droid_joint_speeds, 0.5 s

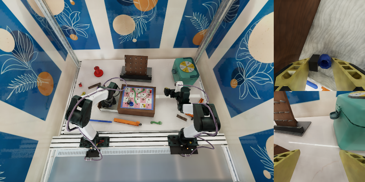R joints 0 88 22 40 -12 3, 380 -273 90, 88 20 -42, 16 -98 -13, 93. L joints -22 98 55 -45 -13 -40, 278 230 31, 11 20 -97, 34 -93 -15, 49. Camera -146 7 973, 50 0 -87, -2 -100 -1

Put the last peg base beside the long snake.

[0.00, 0.00, 0.00, 0.00, 0.00, 0.00, 0.00, 0.00, 0.00, 0.01, 0.00, 0.00, 0.00, 0.93]
